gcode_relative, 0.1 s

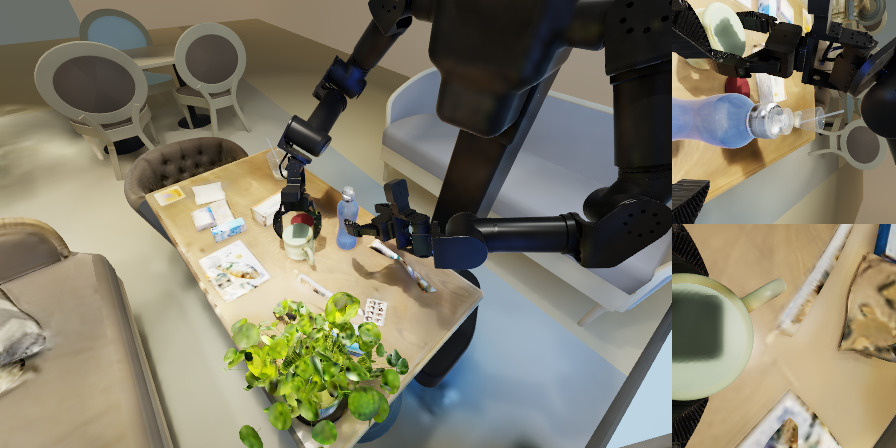R 371 -262 57, 29 31 -91, 72 -69 0, 101. L 234 -126 182, -10 -92 -39, -99 11 0, 105. Camera 709 308 752, -48 -54 -69, -75 66 0

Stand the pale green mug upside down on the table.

T1 G91 G1 X-0.7 Y0.4 Z-2.6 A0.0 B0.0 C0.0 S73.8
